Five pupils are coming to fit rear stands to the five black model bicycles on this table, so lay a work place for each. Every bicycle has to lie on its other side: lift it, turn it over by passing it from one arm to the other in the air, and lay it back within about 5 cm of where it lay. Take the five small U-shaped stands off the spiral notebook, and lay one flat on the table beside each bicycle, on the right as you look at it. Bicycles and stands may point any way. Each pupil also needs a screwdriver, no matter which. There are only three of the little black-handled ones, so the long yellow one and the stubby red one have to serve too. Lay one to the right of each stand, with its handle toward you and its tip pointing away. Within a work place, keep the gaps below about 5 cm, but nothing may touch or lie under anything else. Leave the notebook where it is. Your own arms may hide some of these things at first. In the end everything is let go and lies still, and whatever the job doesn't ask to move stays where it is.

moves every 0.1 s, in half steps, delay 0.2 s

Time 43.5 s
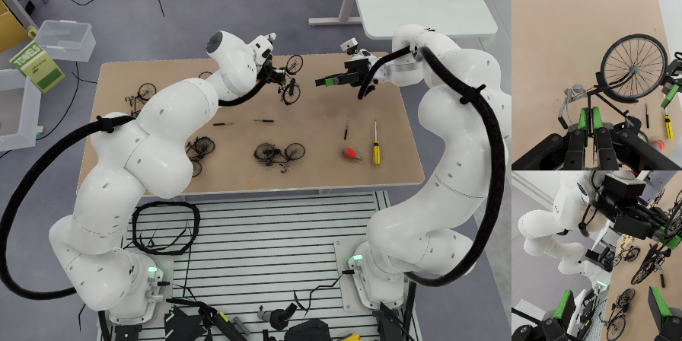C566 R550717427404499474482577562081e616647349 L524737444553582523585452477003e442653326

L496540506492470560497
L498550508494470558497
L495548510498480538497
L497540510499490518497
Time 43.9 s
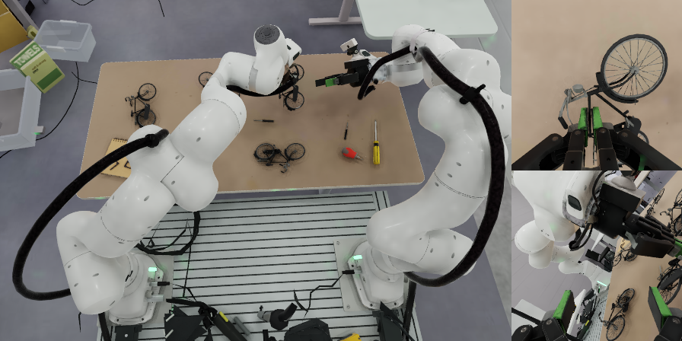C566 R550717427404499474482577562081e616647349 L523748443505597524600495501003e454668326

L489524509
L494518504
L502510500500500500514
L498506502502500500513
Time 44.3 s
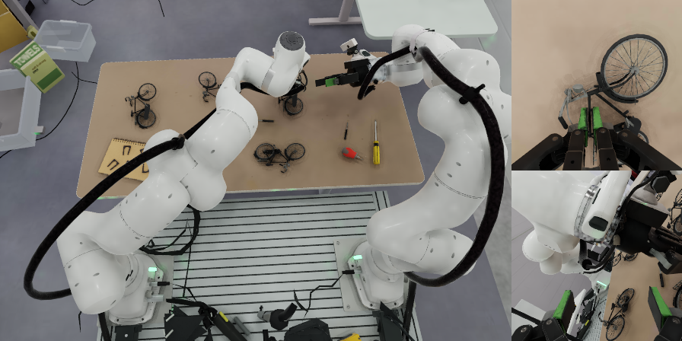C566 R550717427404499474482577562081e616647349 L522753444500597523600500504003e456677329

L498498504502500500512
L496500502
hold
L496500502
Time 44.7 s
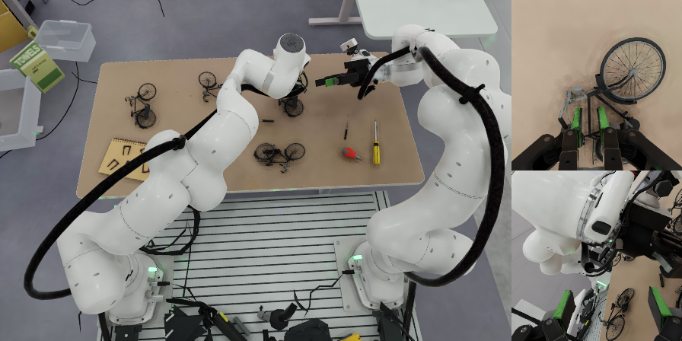C566 R550717427404499474482577562081e616647349 L523754444500597524600499504016e457677329

hold
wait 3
L500486496
L500474492
L499450488498504500500
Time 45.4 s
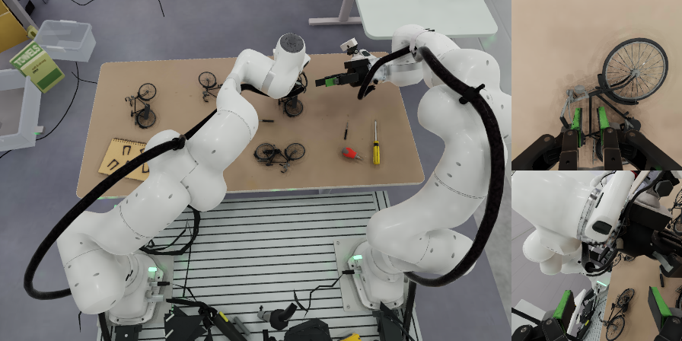C566 R550717427404499474482577562081e616647349 L522753444500597524600500504016e456676329

L497440486498506502500
L483438449496530508540
L474446408491556513540
L467470380487578515540
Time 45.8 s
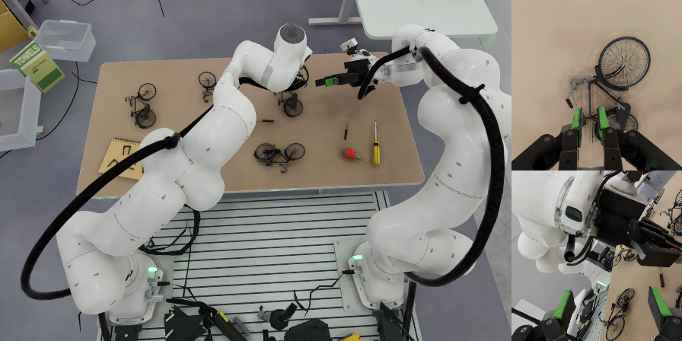C566 R550717427404499474482577562081e616647349 L521740437500598522599503486022e453664322

L465486390487592515540
L463506410487596513540
L467506416487596511538
L468506406486596507530
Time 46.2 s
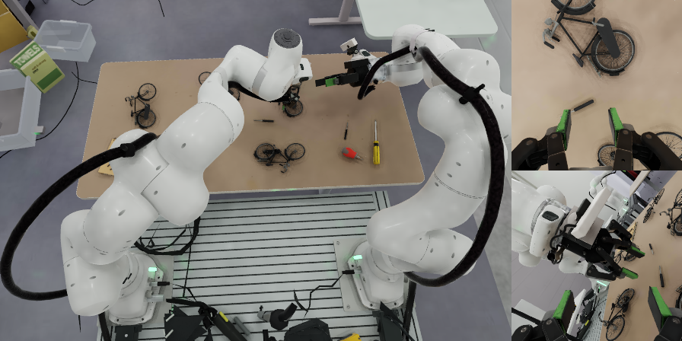C566 R550717427404499474482577562081e616647349 L515737417500599513572509432051e447647312

L466508400486596505522
L461516389488582503514
L459520383492566502506
L471528416496536500500
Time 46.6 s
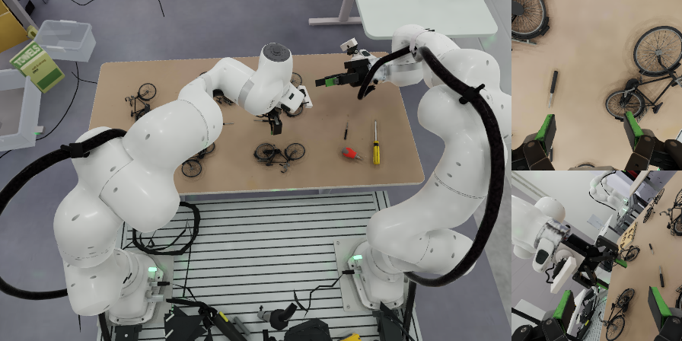C566 R550717427404499474482577562081e616647349 L508739392499600501504501400081e435635305

L481534455498510498500
L492524494
L500510498
L504496502
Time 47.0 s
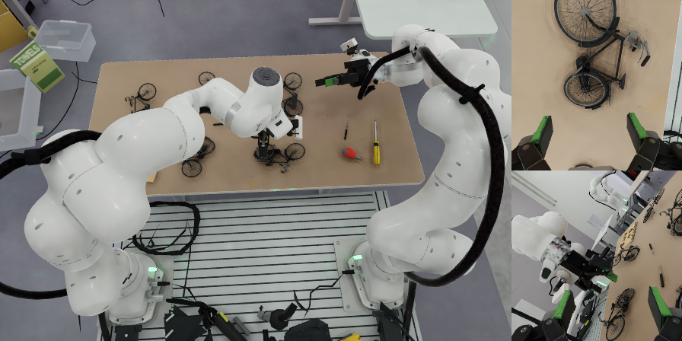C566 R550717427404499474482577562081e616647349 L505744382500600500493500400081e429630302

L500498502
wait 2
L498524502
L496546502
L498562504
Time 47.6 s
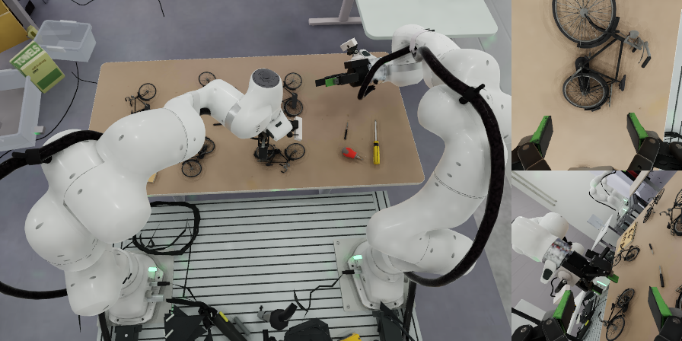C566 R550717427404499474482577562081e616647349 L505745382500600500494500400081e430631302

L502556504
L502538506
L501530510
L501522510
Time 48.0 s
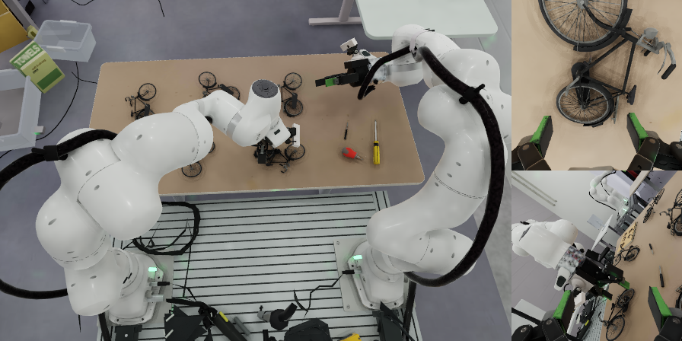C566 R550717427404499474482577562081e616647349 L504756383500600500494500400081e433633304

L506518506
L506512502
L506508500
L504504500500498500460
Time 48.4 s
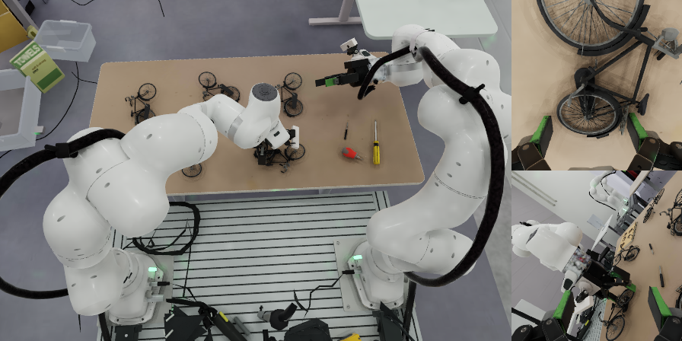C566 R550717427404499474482577562081e616647349 L505760384500600500493500400081e435635306

L502504498500498500460
L502502500502500500460
L500502500500500500460
L500480500500500500460
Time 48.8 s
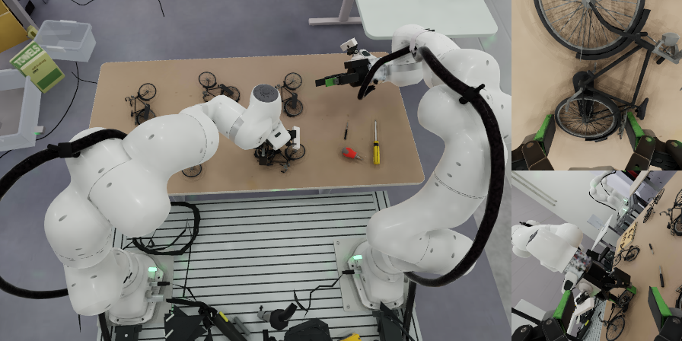C566 R550717427404499474482577562081e616647349 L505760384500600500494500400076e435635305

L498456500500500500460
L498418502
L496398500
L498436500
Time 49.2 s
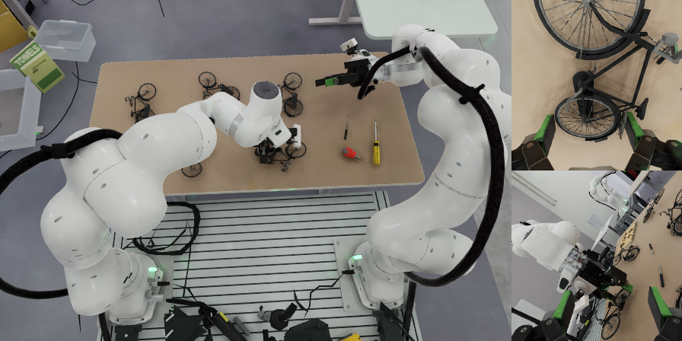C566 R550717427404499474482577562081e616647349 L505752384501600500494500400076e433633304

L498484500
L500516502
L504506502
L502494500
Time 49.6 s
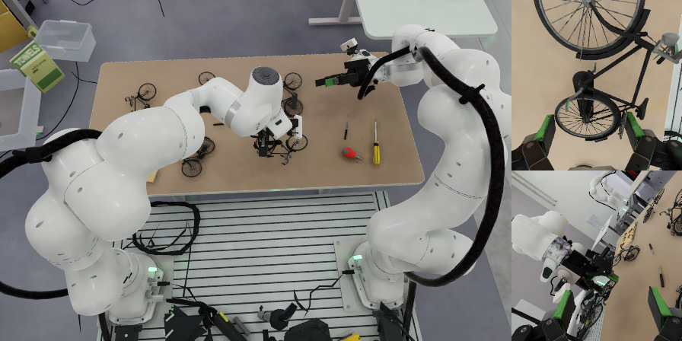C566 R550717427404499474482577562081e616647349 L505745384500600500494500400076e429631303

L500496500
hold
hold
hold
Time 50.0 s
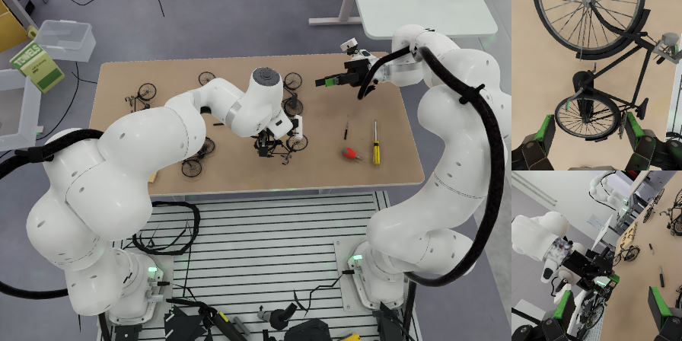C566 R550717427404499474482577562081e616647349 L505744384500600500494500400076e428630303

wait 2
R492496500500500500460 L501478514503490490490
R486492499498500500460 L502456528503478480490
R474486496494500498460 L498448538501456458490
R468484496494500498460 L500456538496438440490
R458480495490500495460 L500474534490434433490
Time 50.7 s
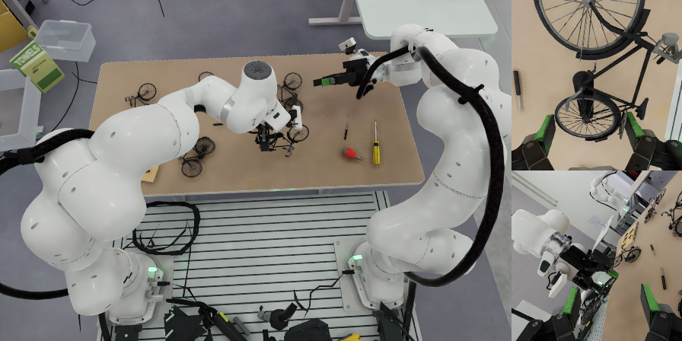C566 R547716427404498473482578560056e615647349 L506736389516599502514500401076e424628302

R452478497484498495471 L507478520486442437490
R470486498490500495482 L511484511490468459490
R468484498486498495493 L507488510486474463490
R482490499488500497500 L505486510486476469490
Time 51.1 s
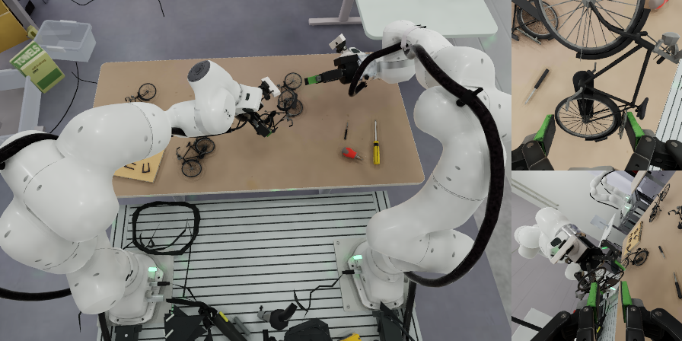C566 R538711426404499472483583554016e612644347 L506731395553584510548480415076e415625300

R462482498486498495500 L503484516484472459490
R476490499488500495500 L506488506484476467490
R464482496484498493500 L505480516477472452490
R454480495476496493500 L505472524462462436490
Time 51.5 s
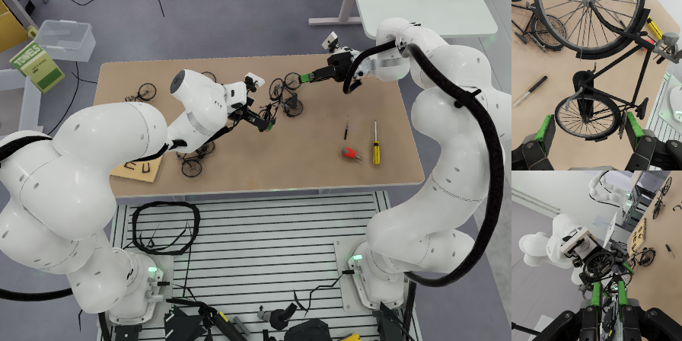C566 R532708425404499471486589543016e609643347 L507728398573567513556451433076e414625302

R436476492476496493500 L504466536455466423490
R434480492481498491500 L504470536451474425490
R446486491486500493500 L505464542456484437490
R453488489490500495500 L503462542465488450490
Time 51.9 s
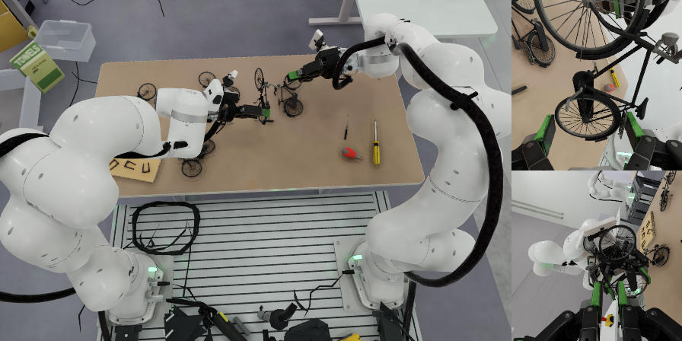C566 R521704423405499468489595529016e606642346 L508722404594531516535412467076e414626306

R459496489494500498500 L507474522482496475490
R463500490 L504492506496500494490
R476500493 L504498496
R482500493 L502496498
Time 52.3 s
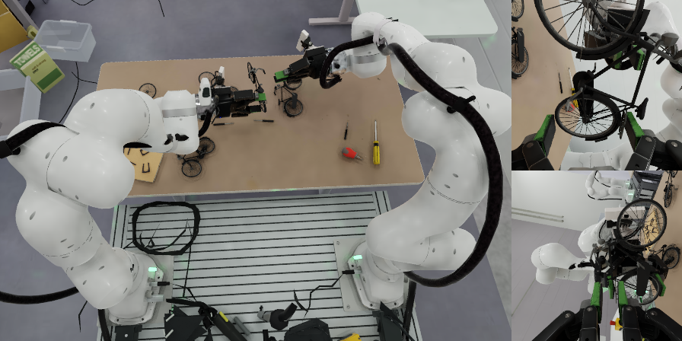C566 R512703421405499468491597524016e603641345 L508718409598513518516403482076e417629312

R492498498
hold
hold
hold
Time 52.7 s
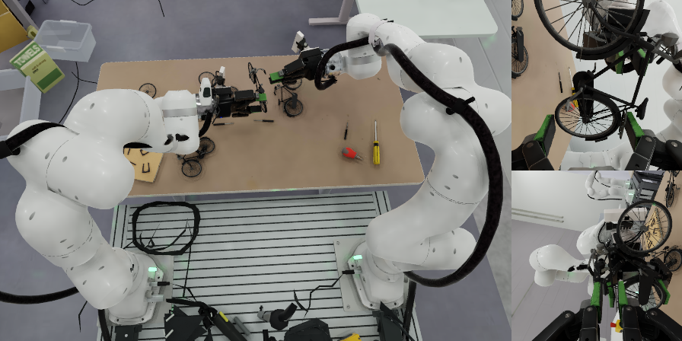C566 R510703420405499468491597524016e601641344 L508717409598513518516403483076e416629312

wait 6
R480502493
R461504486500498498500
R451504483
R457500487
R474498492
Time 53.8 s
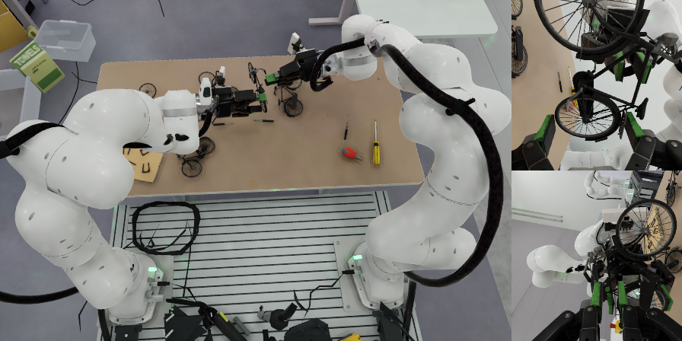C566 R503703418406500467492597525016e600640344 L508717409598513518516403483076e416629311

R482500495
R490500497500500500484
R494500498500500500484
R498500500500500500487
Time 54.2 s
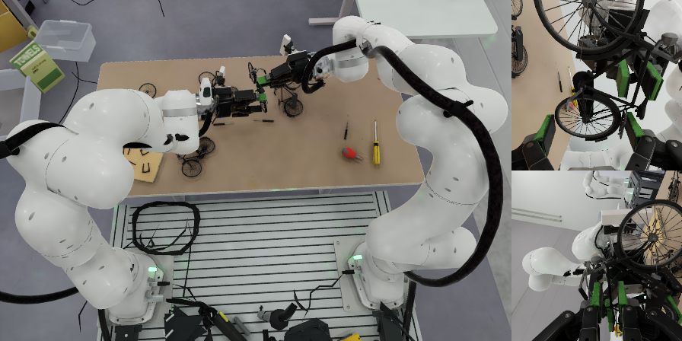C566 R499703416406500467492597524014e598640343 L508717409598513518516403483076e416629311

hold
hold
hold
L500500500500500500514
L500500500500500500505
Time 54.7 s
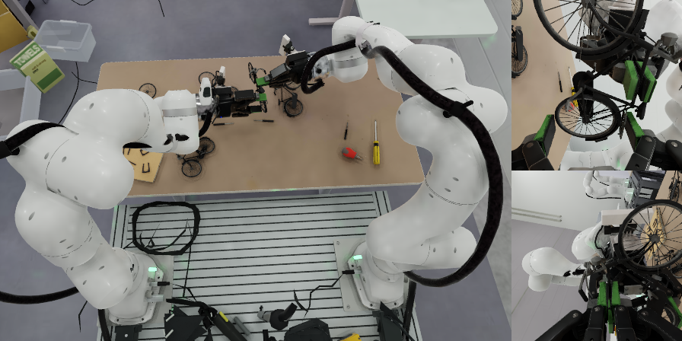C566 R499703416406500467492597524003e598640343 L508717409598513518516403483076e416629311

L498500500500500500505
L498500500500500500505
L478498497
L458498491
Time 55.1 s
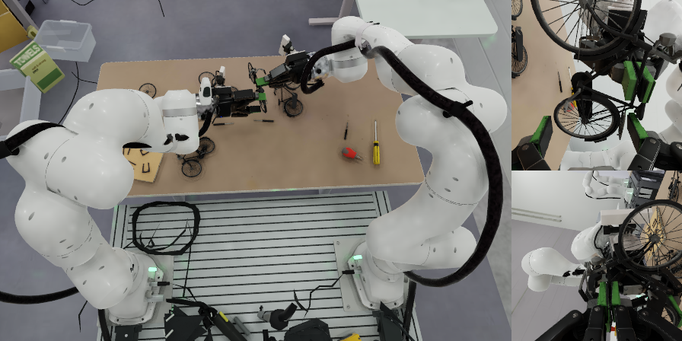C566 R499703416406500467492597524003e598640343 L508717409598513518516403483081e415628311

R511512489500500496497 L423490485
R521524477502502492497 L403488480
R525550447508508470497 L395488482
R521564427513512451497 L401492484
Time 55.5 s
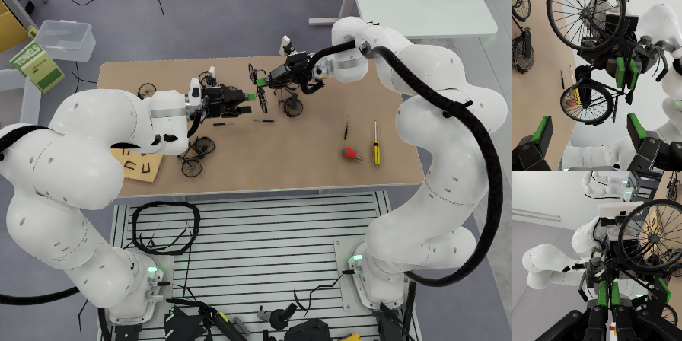C566 R501706415405503468494597525003e597637338 L494716407597513518516403483081e410627308

R509560422516516439497 L429498490
R504548438516518441497 L450500493
R509548454516518441497 L480502497
R511546457514518441497 L494500500
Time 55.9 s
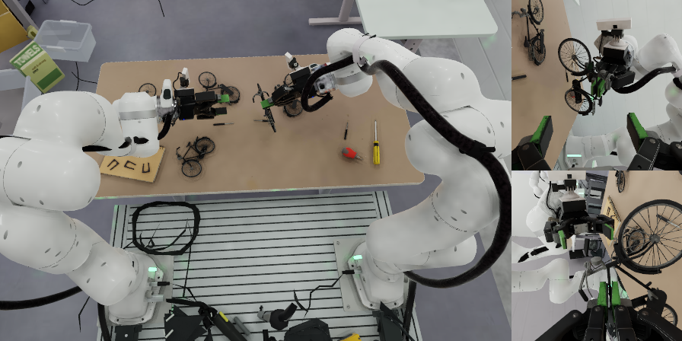C566 R504718401412542481535588533003e594627319 L478714405598513518516403483081e403624305

R509542458516518441497
R508542460516518441497
R512546463516520441497
R512546463518520441497
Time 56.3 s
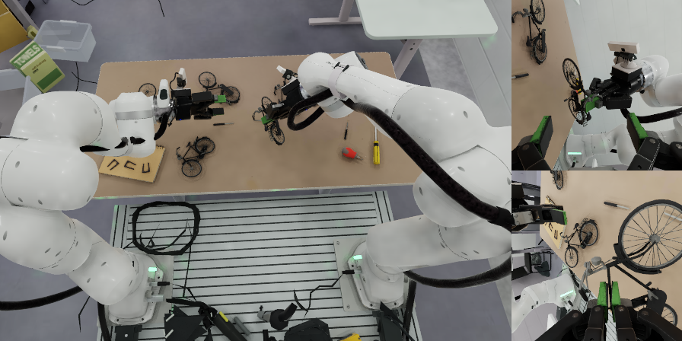C566 R505728392440580500576556534003e590622299 L477714405598513518516403483081e402624305

R513550459518520443497
R510534475512514465497
R513534483510512467497
R512524493508508474497
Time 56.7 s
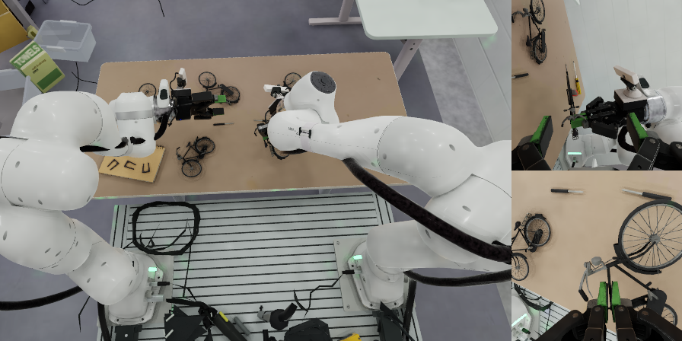C566 R507736384471595514593525527003e587622292 L477714405598513518516403483081e402624305

R505546476512510469497
R506562470514512469497
R509568483512510475497
R496550498505504490497
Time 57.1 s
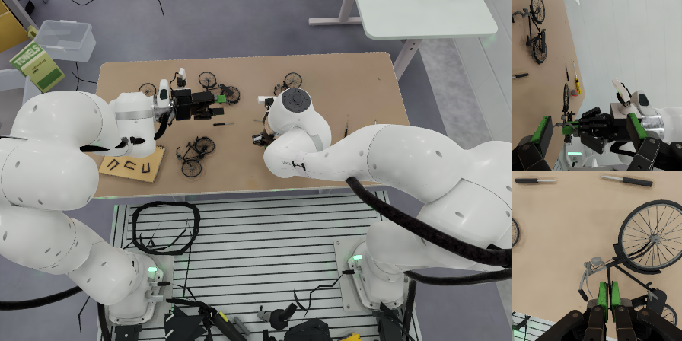C566 R509745379492597521598503522003e585623294 L477714405598513518516403483081e402624305

R501530510
R500524504
R496512500502500500514
R500504500502500500513
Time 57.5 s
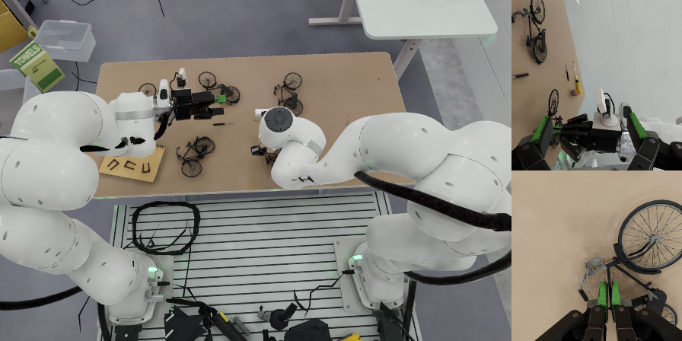C566 R509753379496597523598499520004e585623302 L477714405598513518516403483081e402624305

R500500502502498500513
hold
hold
hold
